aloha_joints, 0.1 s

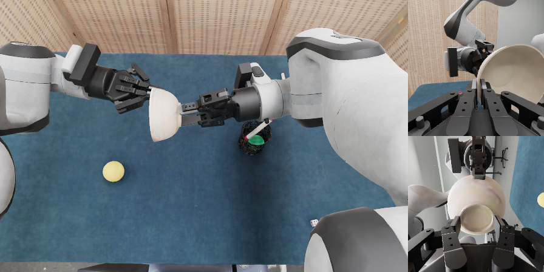R joints 31 17 -28 -129 84 76 -101, 426 40 293, -29 96 0, 0 0 -100, 49. L joints -6 20 22 -124 -75 71 102, 476 116 290, -13 -99 0, -99 13 0, 5. Camera 173 -14 830, 36 2 -93, 8 -100 1
[-0.102, 0.351, 0.389, -2.163, -1.317, 1.232, 1.772, 0.06, 0.534, 0.295, -0.484, -2.256, 1.467, 1.330, -1.759, 0.58]

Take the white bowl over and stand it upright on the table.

[-0.102, 0.351, 0.389, -2.163, -1.316, 1.232, 1.773, 0.00, 0.534, 0.295, -0.484, -2.256, 1.467, 1.330, -1.759, 0.18]
